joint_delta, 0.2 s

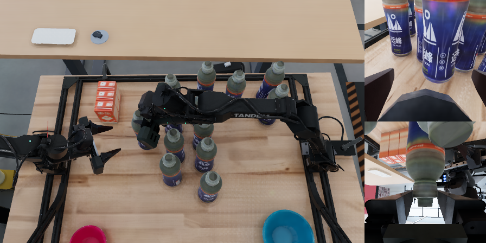R joints -5 121 117 -30 10 7, 82 137 258, 24 79 -56, -96 29 0, 39. L joints -8 6 5 -20 -30 -10, 57 242 135, 38 -87 -31, -92 -40 -1, 80. Camera -293 4 1018, 42 1 -91, -1 -100 -1

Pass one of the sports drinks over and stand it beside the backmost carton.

R499499502498506503461
